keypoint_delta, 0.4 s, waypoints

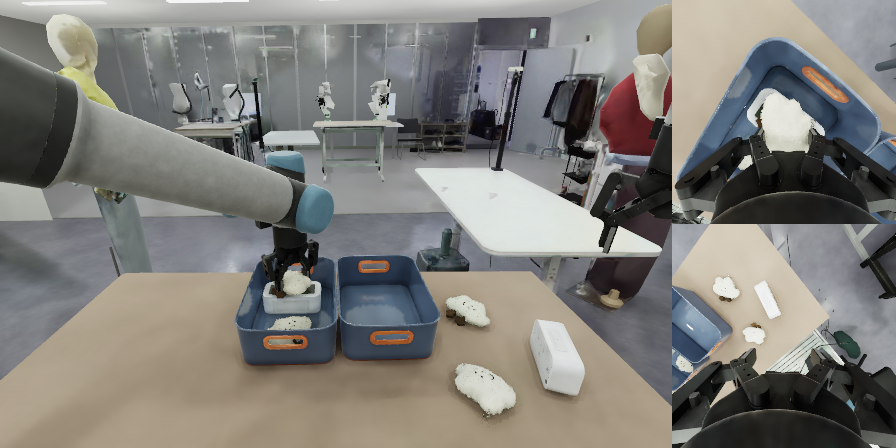R 383 195 352, 0 100 2, 73 2 -68, 85. L -104 426 666, -1 100 0, 79 0 62, 58. Camera 505, 0 38 92, 100 1 0

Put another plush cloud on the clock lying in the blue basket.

L502501500521501516478501484
